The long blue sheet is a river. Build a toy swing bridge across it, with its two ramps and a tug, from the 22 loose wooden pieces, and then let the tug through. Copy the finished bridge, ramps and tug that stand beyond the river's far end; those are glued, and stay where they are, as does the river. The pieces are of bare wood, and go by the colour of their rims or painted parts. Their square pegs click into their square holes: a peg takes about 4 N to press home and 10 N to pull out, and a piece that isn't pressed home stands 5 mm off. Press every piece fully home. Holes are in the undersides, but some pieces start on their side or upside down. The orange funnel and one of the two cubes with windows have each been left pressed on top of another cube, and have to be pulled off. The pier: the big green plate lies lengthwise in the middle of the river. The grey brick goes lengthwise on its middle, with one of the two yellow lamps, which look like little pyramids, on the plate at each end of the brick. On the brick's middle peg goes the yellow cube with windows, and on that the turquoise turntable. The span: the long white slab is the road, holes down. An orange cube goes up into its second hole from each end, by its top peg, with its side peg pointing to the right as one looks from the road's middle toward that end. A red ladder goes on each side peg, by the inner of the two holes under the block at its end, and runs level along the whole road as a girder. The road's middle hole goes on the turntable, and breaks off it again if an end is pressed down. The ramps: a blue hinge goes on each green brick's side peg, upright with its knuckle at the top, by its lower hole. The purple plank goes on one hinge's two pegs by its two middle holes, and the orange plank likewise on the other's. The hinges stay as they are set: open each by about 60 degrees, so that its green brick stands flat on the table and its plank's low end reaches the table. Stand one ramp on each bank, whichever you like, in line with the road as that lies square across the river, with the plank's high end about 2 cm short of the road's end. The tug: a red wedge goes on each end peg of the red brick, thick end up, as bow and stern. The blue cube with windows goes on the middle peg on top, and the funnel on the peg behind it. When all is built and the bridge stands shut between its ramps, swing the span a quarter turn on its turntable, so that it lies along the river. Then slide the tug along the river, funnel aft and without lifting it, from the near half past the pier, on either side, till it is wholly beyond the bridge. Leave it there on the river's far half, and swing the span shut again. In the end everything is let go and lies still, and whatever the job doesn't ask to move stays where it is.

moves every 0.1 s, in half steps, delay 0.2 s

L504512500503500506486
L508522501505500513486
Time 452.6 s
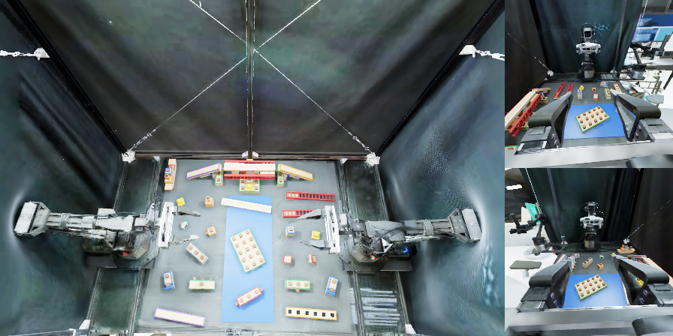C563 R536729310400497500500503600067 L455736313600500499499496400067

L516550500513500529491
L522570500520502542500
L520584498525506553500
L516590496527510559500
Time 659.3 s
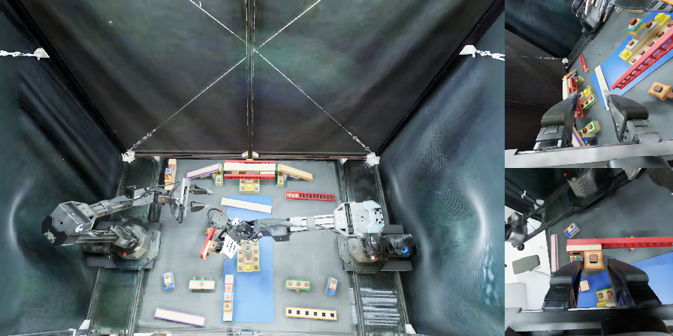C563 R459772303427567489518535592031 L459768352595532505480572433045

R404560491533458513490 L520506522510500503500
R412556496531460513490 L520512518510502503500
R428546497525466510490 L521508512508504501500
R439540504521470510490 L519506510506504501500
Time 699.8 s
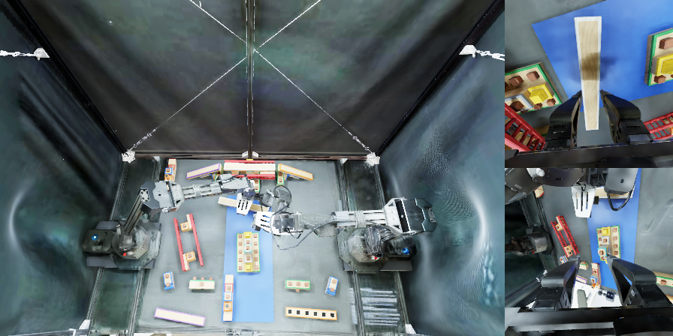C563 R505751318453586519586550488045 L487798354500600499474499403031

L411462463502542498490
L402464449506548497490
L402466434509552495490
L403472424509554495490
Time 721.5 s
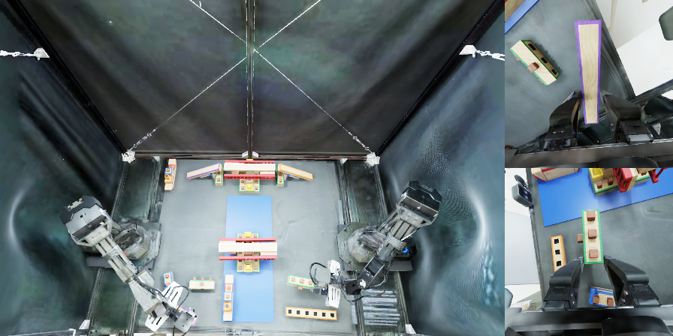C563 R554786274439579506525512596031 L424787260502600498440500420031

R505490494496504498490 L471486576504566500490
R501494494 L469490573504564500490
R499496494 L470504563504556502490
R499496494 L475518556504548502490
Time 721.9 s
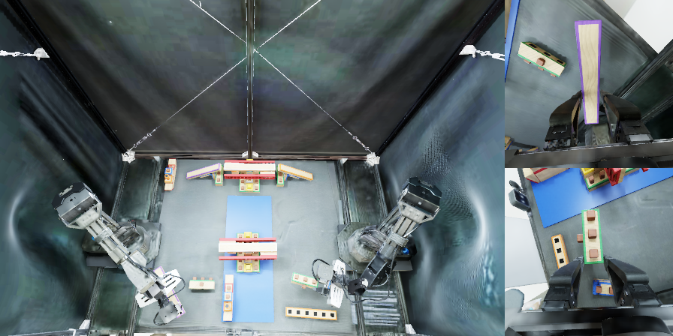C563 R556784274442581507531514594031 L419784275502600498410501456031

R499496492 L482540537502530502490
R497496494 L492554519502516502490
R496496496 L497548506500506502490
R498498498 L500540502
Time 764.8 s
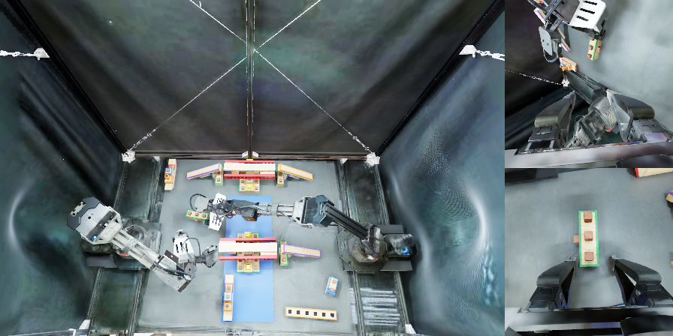C563 R447805345438578510517501599053 L433764311480566572504574433056

R505474490
R515458493
R533430487
R551414487
R550390479
R541376472500496498500
R552394439501488494500
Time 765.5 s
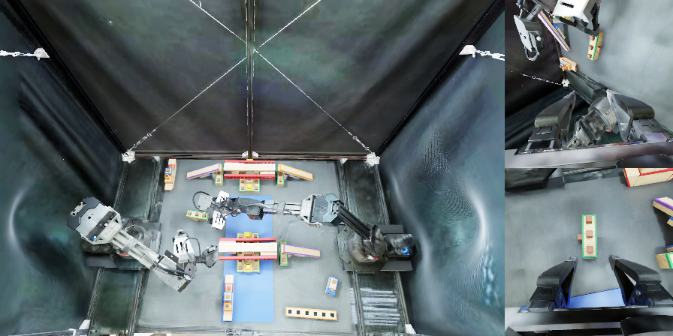C563 R453792344437577510517501599053 L433764311480566572504574433056

R567418408501482490500
R585444390501478486500
R593458386502476484500
R602468395502476484500
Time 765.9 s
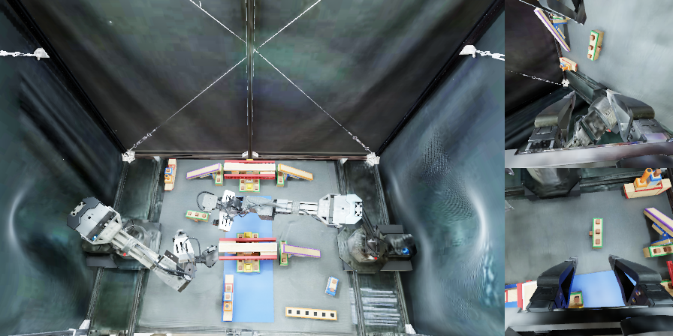C563 R463775331439579505509500600053 L433764311480566572504574433056

R610474402504476484500
R619480409504476484500
R623486413504476482500
R630492420504476482500
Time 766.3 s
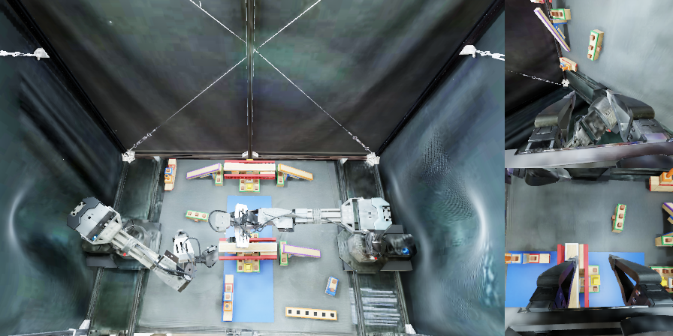C563 R482766312445583497492498600053 L433764311480566572504574433056

R634500426504476482500
R639508435506476482500
R642512441506476482500
R645522450506474480500
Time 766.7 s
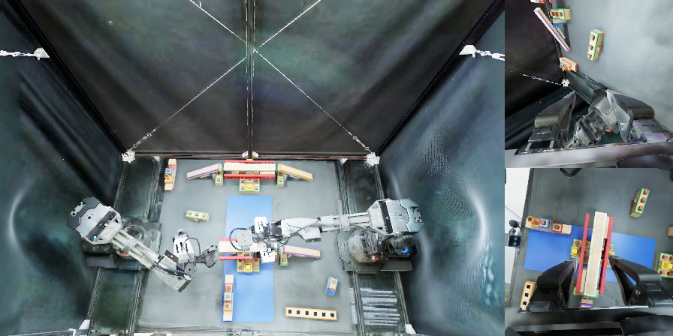C563 R504763299451587492478497598053 L433764311480566572504574433056

R647528454506472480500
R647536456508470479500
R649542456510468477500
R649548456513462473500
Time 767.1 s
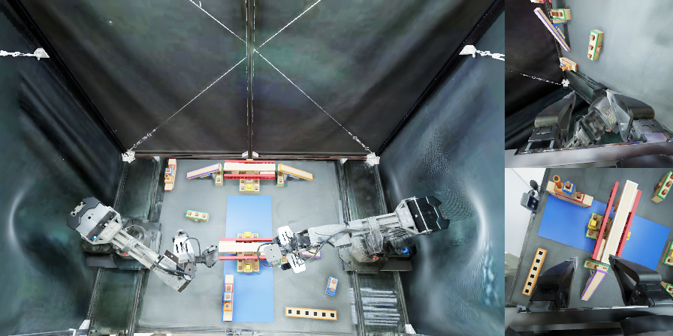C563 R525763291458590488464496593053 L433764311480566572504574433056

R648552460515458471500
R643550457517452467500
R639546457521446466500
R625538458525442468500
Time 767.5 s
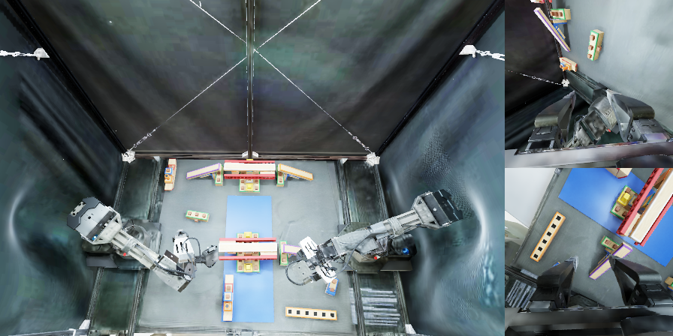C563 R549767282471595485442495581053 L433764311480566572504574433056

R614532461527440468500
R603544470529442469500
R599556477531442471500
R569590491526460478500
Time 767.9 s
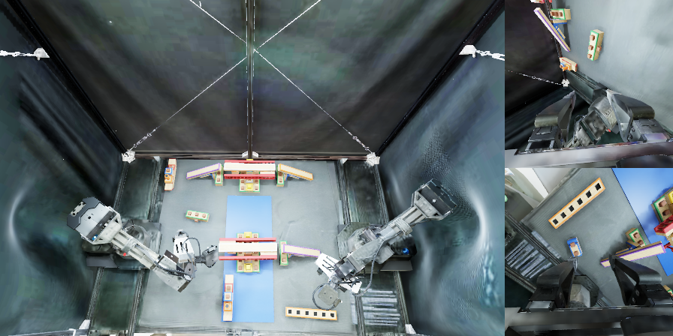C563 R568770274490599490416497555053 L433764311480566572504574433056

R544618502519478486500
R521616512513494489500
R515602515509498491500
R515576515509500493500
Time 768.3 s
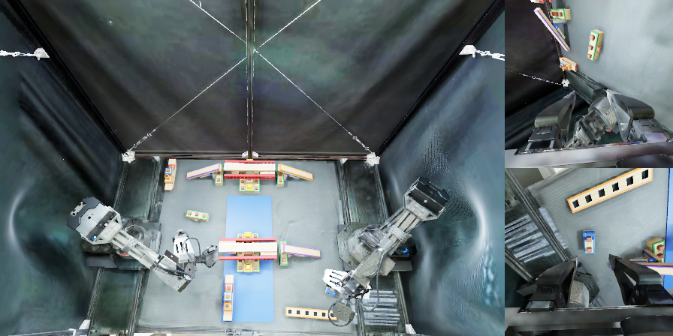C563 R575784271497600497408499539053 L433764311480566572504574433056

R515558513509500493500
R515540515509500493500
R514528517509500493500
R514522517509500493500
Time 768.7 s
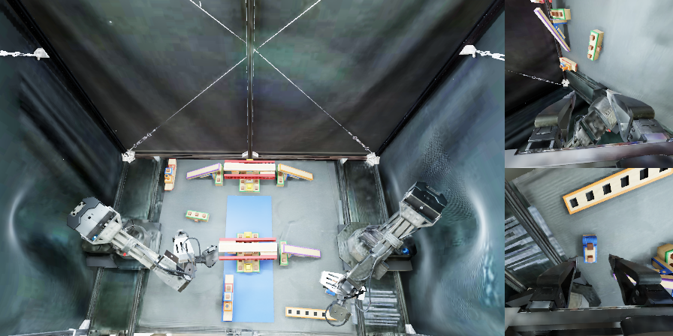C563 R575792270497600496408499538053 L433764311480566572504574433056

R513520515509500493500
R515520515509500493500
R515520515509500493500
R511516513507500495500
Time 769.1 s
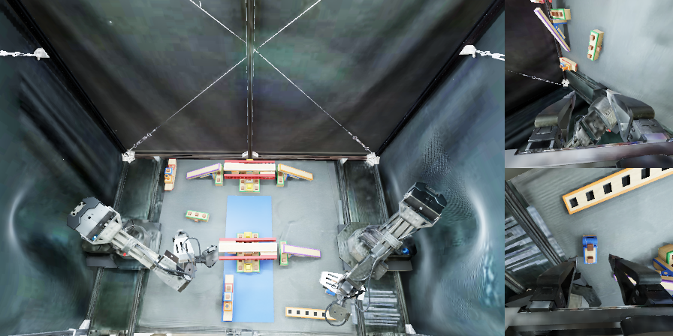C563 R576792271498600497408499538053 L433764311480566572504574433056

R507510507
R504504504
R504502504
hold
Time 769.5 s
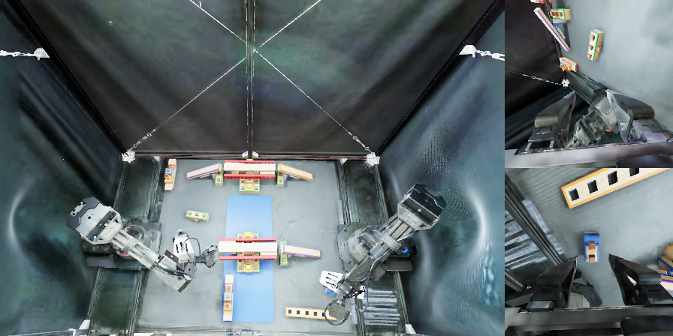C563 R577794272500600500408500538053 L433764311480566572504574433056

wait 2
R498514498
R500530500
R500548500
R500560500
R500552498
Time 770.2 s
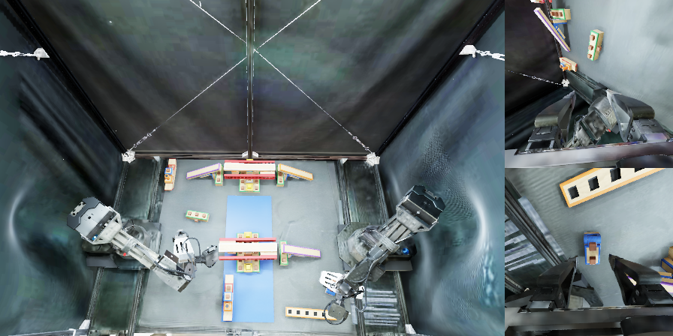C563 R577799272501600500408500538053 L433764311480566572504574433056

R500538498
R500518498
R500508500
hold
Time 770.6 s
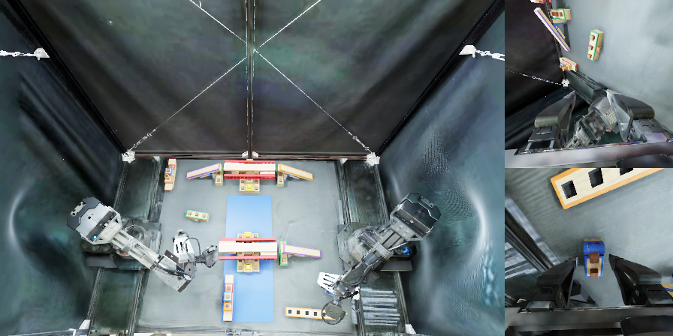C563 R577806272501600500408500538053 L433764311480566572504574433056

hold
hold
R500500500500500500460
R500500500500500500460
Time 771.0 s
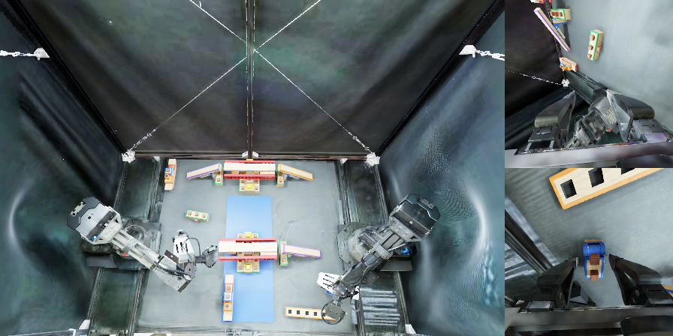C563 R577806272501600500408500538053 L433764311480566572504574433056

R498500500500500500460
R500500500500500500470
R498500498500500500471
R500500498500500500471
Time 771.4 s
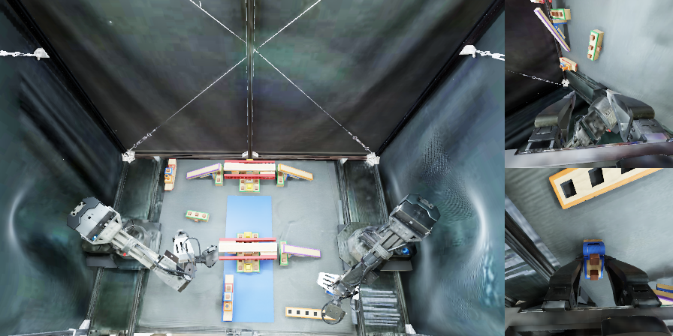C563 R577806272501600500408500538031 L433764311480566572504574433056

R493482493498500502490
R489464489496500504490
R480434480496502504490
R472412473496502504490
R458436460
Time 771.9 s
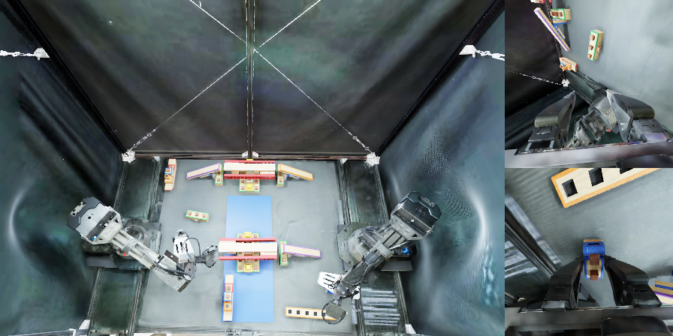C563 R576800271500600500408500538031 L433764311480566572504574433056

R446468451496504502490
R461514466
R477542484500502500490
R490542495
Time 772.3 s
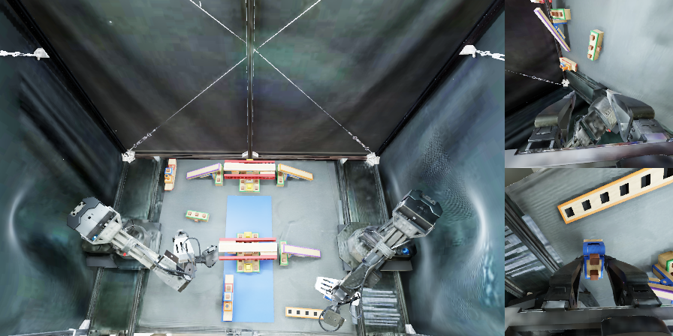C563 R571796266500600500408500540031 L433764311480566572504574433056

R500536504502502498490
R501518506
R500506504
hold
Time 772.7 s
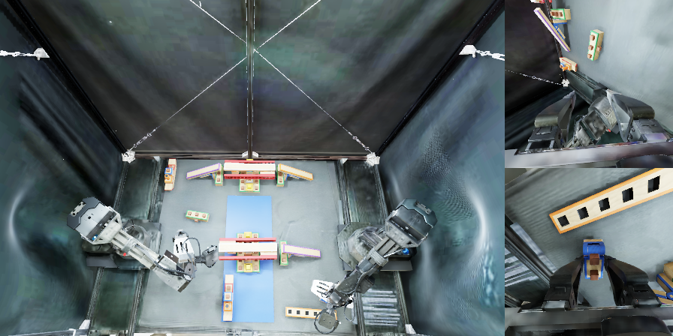C563 R570803266501600501408501539031 L433764311480566572504574433056

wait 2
R498506502498502502490
R498514502496504504490
R498518500
R498518500
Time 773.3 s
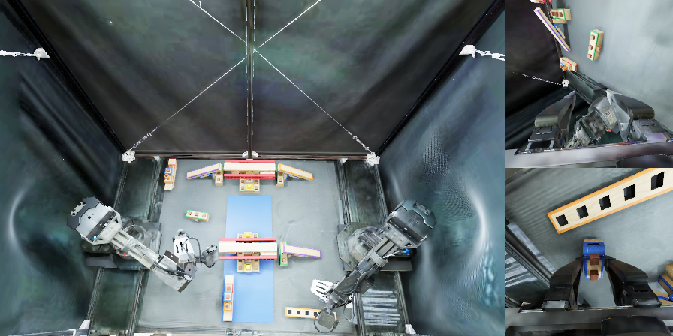C563 R570804266500600499409500541031 L433764311480566572504574433056

R500512502
R498506502
hold
hold
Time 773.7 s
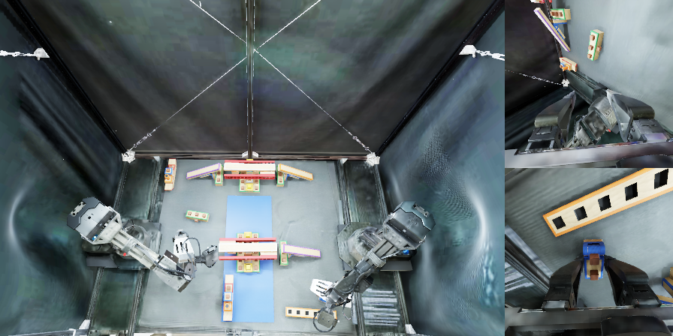C563 R570806266499600499409500541031 L433764311480566572504574433056

R500502500500500500524 L515508493498502496500
R500502500500500500524 L527514489497504492500
R500500502500500500520 L563526474490508483500
L594538461485512472500
L621544449479514464500
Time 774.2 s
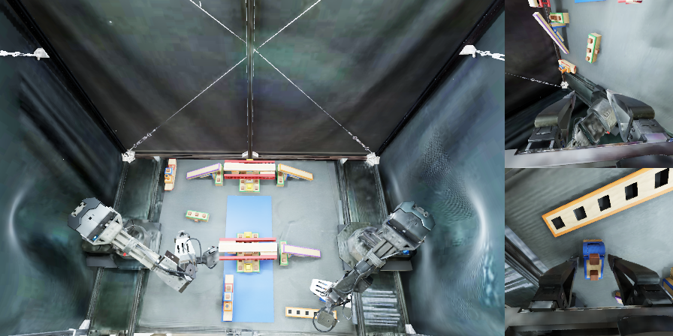C563 R570807266499600499409500541053 L437767309485569571505572431056

L634546442478514462500
R495480493498498502500 L639542437476516460500
R491464487496498504500 L641538437476516460500
R489436487496498504500 L641534433474516459500
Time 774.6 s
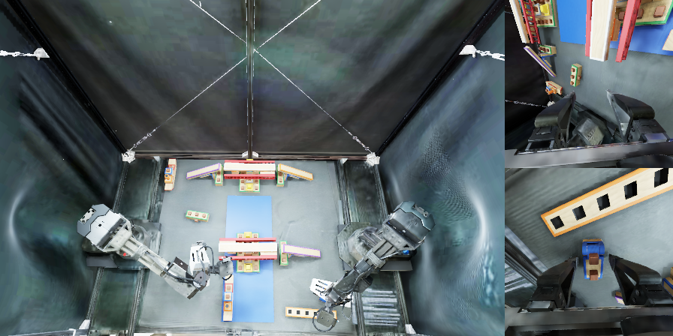C563 R570806267500600499409500541053 L458775299507578562511561421056

R489418489 L641530431474516461500
R490406497496502504500 L642524427472516461500
R486402501493506507500 L640520423472518461500
R483418508491508507500 L638514419470520461500
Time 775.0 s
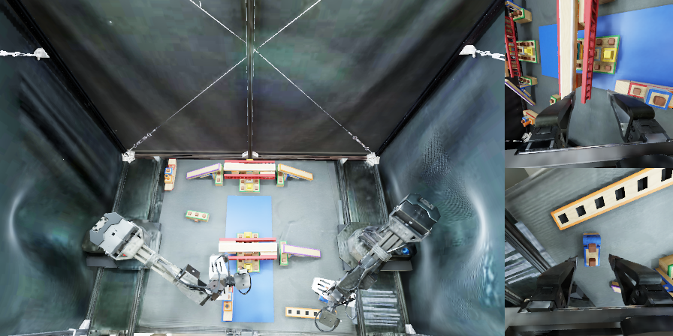C563 R570794267499600498409500541053 L481782287532583547513545412056

R485436513493508507500 L637508415470520461500
R489460511495506506500 L635502412468520461500
R493474505 L633496408466522461500
R494484499 L628492400464526460500
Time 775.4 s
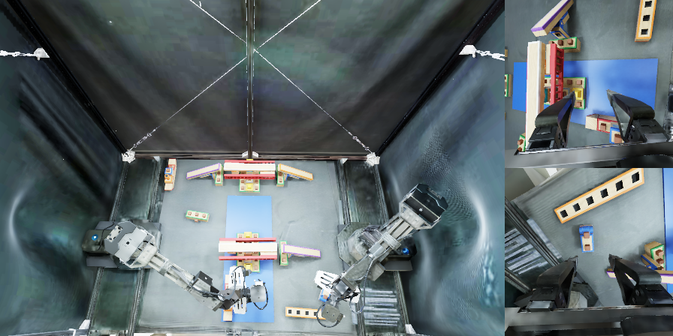C563 R569784270496600496411498546053 L503787272554580527509527404056

R492490497 L626488396464526460500
R492492495 L603512413469522467500
R492494495 L581536429475520471500
R493494493 L564546462486512483500
